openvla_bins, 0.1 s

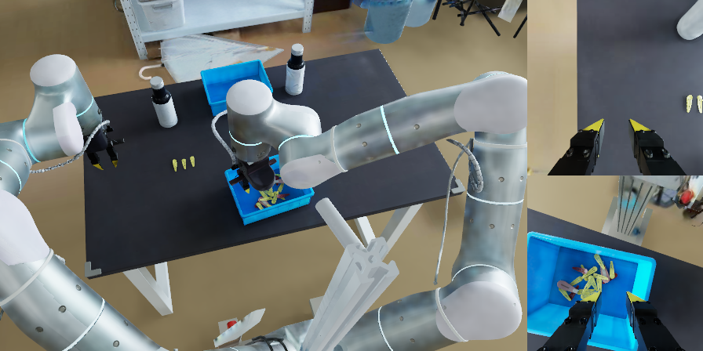R -32 28 1153, 0 53 85, -85 45 -28, 34. L -465 -35 1194, 0 54 84, 97 -21 13, 33. Camera 1091, 0 -53 -85

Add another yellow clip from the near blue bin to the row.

129 129 128 128 128 128 104 128 128 128 128 128 128 101
